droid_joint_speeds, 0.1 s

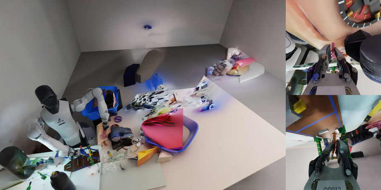R joints -157 98 115 -77 -125 23 -7, 468 116 125, 11 66 -75, -85 45 27, 7. L joints -75 -29 132 -119 -156 17 11, 219 449 71, 11 -12 -99, 75 66 0, 10. Camera 1532 217 1658, -66 42 -62, 53 85 0

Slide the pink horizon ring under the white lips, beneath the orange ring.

[-0.08, 0.09, 0.02, 0.14, 0.06, -0.03, -0.05, 1.00, 0.00, 0.01, 0.01, 0.00, 0.00, 0.00, 0.00, 1.00]
